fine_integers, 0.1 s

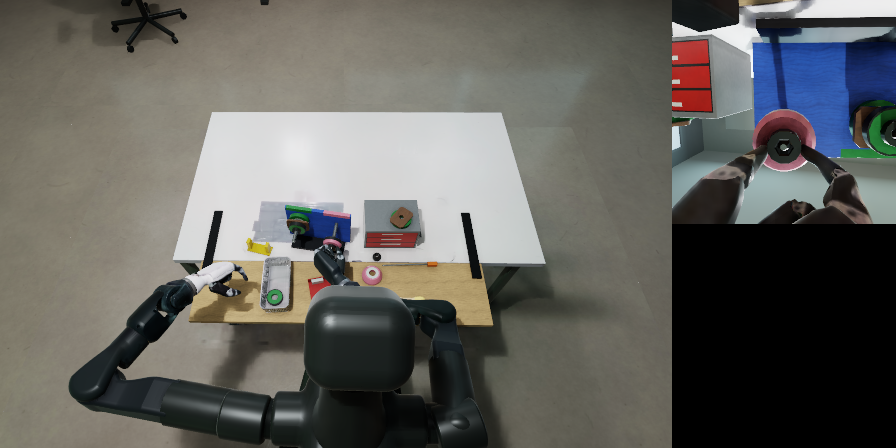R 529 72 129, 97 -16 -20, 16 99 0, 28, tips 8 90 174, 9 138 188, -5 90 119, -23 94 124, -42 95 121. L 368 327 174, -15 -48 -87, 97 -24 -4, 37, tips -14 107 165, -14 168 173, 1 110 113, 22 112 112, 38 116 113. Camera -89 12 1257, 53 4 -85, 4 -100 -1
52892,7157,12922,1460,17706,-1182,2801,800,9046,17394,882,13838,18796,-452,9002,11947,-2344,9412,12436,-4196,9536,12117,36774,32718,17371,21848,17227,-6158,3749,-1395,10701,16503,-1382,16835,17303,99,10978,11258,2155,11179,11235,3783,11553,11281

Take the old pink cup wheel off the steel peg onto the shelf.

49697,7300,12953,1559,17960,-1082,0,801,9036,17397,882,13840,18797,-452,9002,11947,-2344,9412,12436,-4194,9539,12103,36773,32723,17365,21855,17227,-6155,4187,-1391,10788,16486,-1381,16764,17303,99,10978,11257,2155,11179,11235,3781,11554,11270
